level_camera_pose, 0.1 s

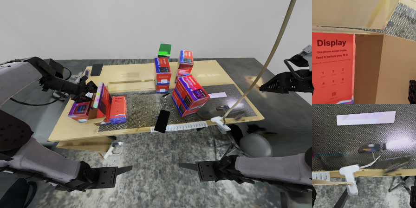R 475 249 242, -5 89 46, 100 2 6, 94. L -351 409 319, 45 85 27, 83 -51 22, 93. Camera 546, 1 84 54, 100 -2 0
R619562311495589546600502506094 L412602330545585527583449522093

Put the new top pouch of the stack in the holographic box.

R618563308497588547600502503094 L411599329542587527585452522094
